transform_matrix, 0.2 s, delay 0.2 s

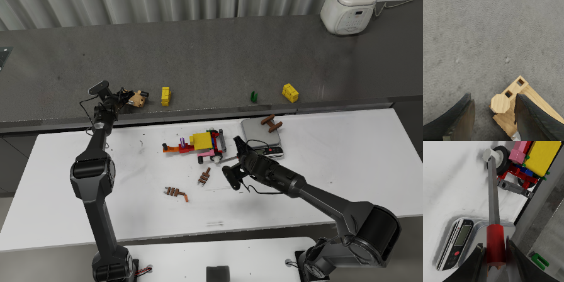R 316 -105 175, 63 7 -78, 64 51 57, 16. L 629 370 139, 82 13 -56, 33 -90 27, 35. Camera -98 10 933, 53 -1 -85, -5 -100 -2
right matrix: -0.438 0.645 0.627 0.316 0.857 0.511 0.073 -0.105 -0.273 0.569 -0.776 0.175; gripper: 0.016
left matrix: 0.473 0.331 0.817 0.629 0.408 -0.904 0.130 0.370 0.781 0.272 -0.562 0.139; gripper: 0.035

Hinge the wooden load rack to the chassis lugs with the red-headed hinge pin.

right matrix: -0.438 0.645 0.627 0.316 0.856 0.511 0.073 -0.106 -0.274 0.568 -0.776 0.175; gripper: 0.000
left matrix: 0.473 0.327 0.818 0.635 0.408 -0.904 0.125 0.368 0.781 0.275 -0.561 0.134; gripper: 0.036
